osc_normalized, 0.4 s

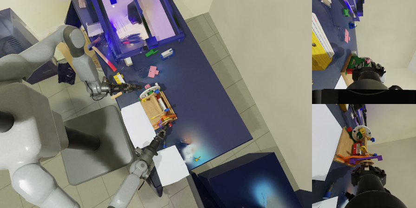R 593 -156 136, 78 59 -21, 25 2 97, 22. L 521 117 131, 94 -33 5, -5 0 100, 39. Camera 461 -308 1344, 9 23 -97, 93 -36 0

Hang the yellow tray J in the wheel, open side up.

[0.004, 0.010, 0.016, 0.006, -0.007, 0.003, 0.24, 0.000, 0.000, 0.000, 0.000, 0.000, 0.000, 0.15]
